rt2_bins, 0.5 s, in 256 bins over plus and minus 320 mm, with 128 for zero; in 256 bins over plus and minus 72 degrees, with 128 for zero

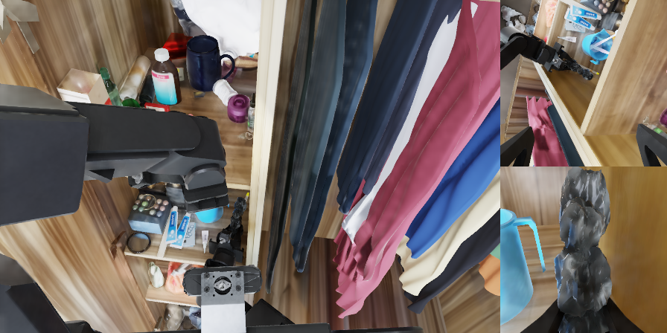R 487 -25 54, 94 -34 -3, -34 -94 -1, 24. L 313 42 492, 41 8 -91, 88 21 42, 79. Camera -85 -9 977, 66 -6 -75, -5 -100 3

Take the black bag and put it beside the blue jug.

0 131 127 123 127 128 129 255 128 128 128 128 128 128 50
